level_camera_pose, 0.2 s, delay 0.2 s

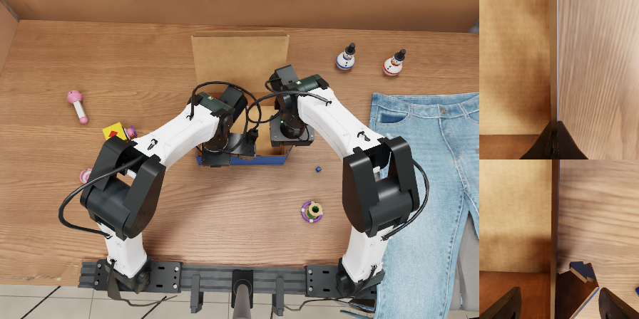R 119 833 340, -3 100 -1, 100 3 3, 48. L -59 851 306, -1 100 -2, 1 -2 -100, 2. Camera 910, 0 94 33, 100 0 0
R530708335497600499600503503048 L485713326499600498501498400002

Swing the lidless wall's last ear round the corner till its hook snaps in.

R530710334500600498600500501048 L485715326499600496501496400000
